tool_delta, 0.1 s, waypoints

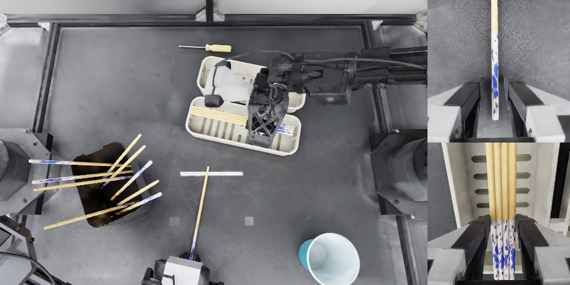R 101 609 228, -1 100 0, 22 0 97, 21. L -47 675 -58, 10 79 60, 98 0 -18, 16. Camera 691, 0 96 28, 100 0 0

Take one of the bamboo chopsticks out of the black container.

R499500499500500500494 L500500500500500500501
